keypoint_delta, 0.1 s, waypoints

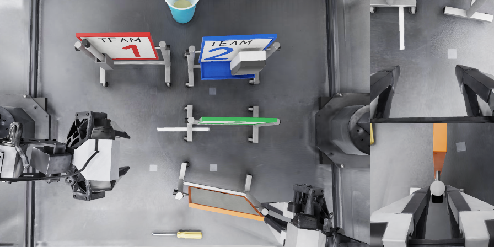R 169 544 -164, -58 81 8, 13 -1 99, 14. L -125 521 -41, 52 85 -2, 0 -2 -100, 56. Camera 722, 0 100 4, 100 0 0

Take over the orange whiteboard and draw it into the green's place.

R458505509505502509499501481 L485482446513494504511489513
